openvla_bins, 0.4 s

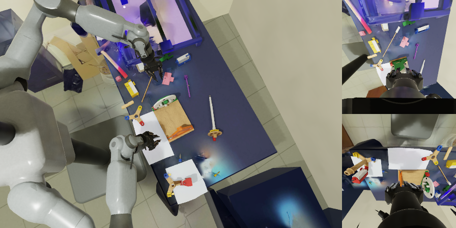R -61 128 1175, 44 0 90, -46 -86 23, 18. L -61 -181 1193, 25 49 83, 95 -29 -12, 26. Camera 1344, 0 -25 -97

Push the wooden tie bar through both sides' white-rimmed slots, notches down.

128 128 128 128 128 128 50 119 94 149 147 126 162 75
